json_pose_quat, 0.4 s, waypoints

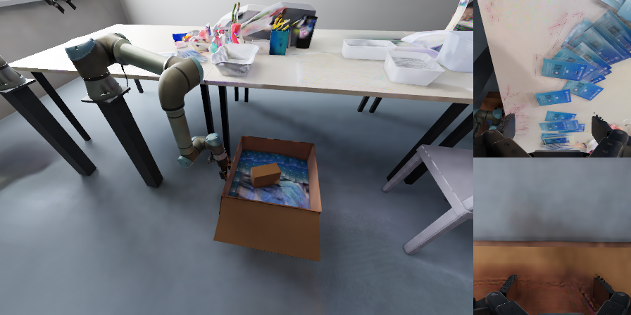R 5 -908 -518, -1 -25 -97, 100 -3 0, 87. L 416 93 274, 3 -57 -82, 100 6 0, 88. Camera -739 -1131 450, 68 15 -72, 20 -98 -2
{"right": {"position": [0.005, -0.908, -0.518], "rotation": [0.087, 0.712, 0.691, -0.091], "gripper": 0.087}, "left": {"position": [0.416, 0.093, 0.274], "rotation": [0.218, 0.654, 0.694, -0.208], "gripper": 0.088}}

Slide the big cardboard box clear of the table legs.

{"right": {"position": [0.005, -0.917, -0.508], "rotation": [0.088, 0.711, 0.691, -0.093], "gripper": 0.088}, "left": {"position": [0.416, 0.094, 0.274], "rotation": [0.219, 0.653, 0.694, -0.209], "gripper": 0.087}}
